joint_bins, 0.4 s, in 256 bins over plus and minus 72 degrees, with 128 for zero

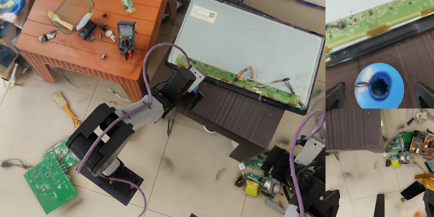R joints -5 76 82 -76 -5 -7, 278 -205 231, 36 7 -93, 7 -100 -4, 90. L joints -10 93 40 2 0 0, 379 137 34, 63 -10 -77, -16 -99 0, 74. Camera 53 29 1021, 21 14 -97, 56 -83 0

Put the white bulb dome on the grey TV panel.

154 138 103 147 130 139 255 128 105 133 98 129 129 212
